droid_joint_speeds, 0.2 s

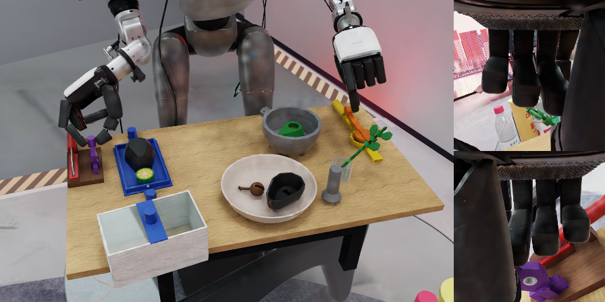R joints 27 -22 -1 -34 20 1 -68, 86 -322 258, 80 2 -60, 3 -100 -1, 15, tips 5 97 210, -9 157 198, -14 78 131, -32 79 122, -51 87 115. L joints 19 27 27 -25 72 -21 39, 170 235 302, 25 -24 -94, -81 48 -34, 30, tips -56 -95 195, -71 -171 185, -50 -79 119, -66 -78 108, -83 -83 96. Camera 949 -281 874, -76 22 -62, 28 96 0

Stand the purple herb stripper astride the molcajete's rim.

[0.55, -0.08, -0.10, -0.68, 0.09, 0.14, -0.03, 1.00, 0.000, 0.000, 0.000, 0.000, 0.000, 0.000, 0.000, 0.000, 0.000, 0.000, 0.000, 0.000, 0.000, 0.000, 0.000, -0.02, -0.04, -0.09, -0.04, 0.07, 0.00, 0.00, 0.67, 0.000, 0.000, 0.000, 0.000, 0.000, 0.000, 0.000, 0.000, 0.000, 0.000, 0.000, 0.000, 0.000, 0.000, 0.000]
